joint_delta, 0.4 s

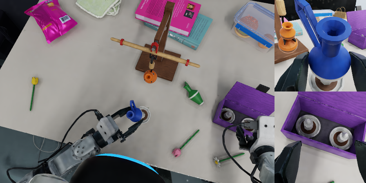R joints 8 -72 -27 -24 78 57 -8, 279 -298 117, 72 1 -69, 11 -99 10, 56. L joints 11 41 -26 -41 -22 0 -1, 232 33 129, 76 -65 1, -65 -76 -1, 42. Camera 88 -9 693, 36 9 -93, 25 -97 0

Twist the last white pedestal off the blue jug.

R642592442369322361651512 L513484459516548447485486
